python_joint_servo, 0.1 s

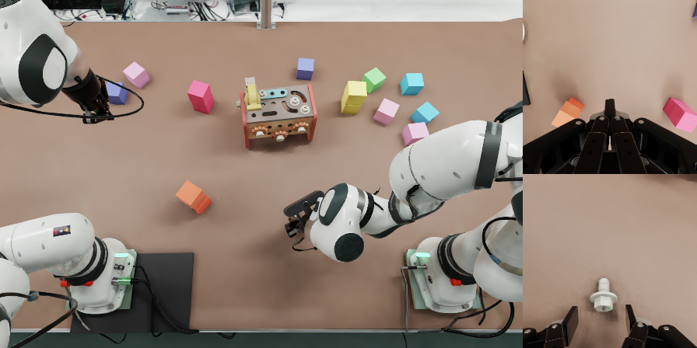R joints 50 15 23 -147 -93 156 131, 135 -93 29, 40 21 -89, 49 -87 2, 56. L joints 14 -44 -26 -145 -18 104 -92, 330 422 341, 0 0 -100, 100 1 0, 1. Camera -87 27 1040, 35 0 -94, 0 -100 0
right.servo_j([0.867, 0.269, 0.402, -2.559, -1.628, 2.720, 2.282])
right.gripper.move(0.056)
left.servo_j([0.237, -0.767, -0.458, -2.535, -0.310, 1.818, -1.610])
left.gripper.move(0.001)

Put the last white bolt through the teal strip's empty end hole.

right.servo_j([0.865, 0.296, 0.389, -2.542, -1.710, 2.713, 2.360])
left.gripper.move(0.000)
